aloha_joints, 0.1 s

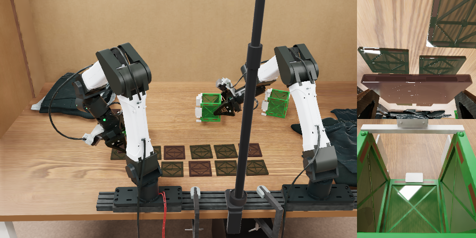R joints 16 133 90 -18 -52 -55, 453 7 58, 9 83 -55, 100 -10 1, 78. L joints 39 96 57 -69 22 -51, 199 330 79, 2 -48 -88, 100 6 -1, 74. Camera -862 171 862, 84 -1 -54, -1 -100 0
[0.673, 1.679, 1.000, -1.212, 0.387, -0.883, 0.81, 0.278, 2.314, 1.562, -0.318, -0.903, -0.966, 0.85]

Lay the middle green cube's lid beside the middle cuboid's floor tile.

[0.786, 1.720, 0.945, -1.169, 0.345, -0.729, 0.74, 0.255, 2.366, 1.645, -0.268, -0.889, -0.882, 0.72]
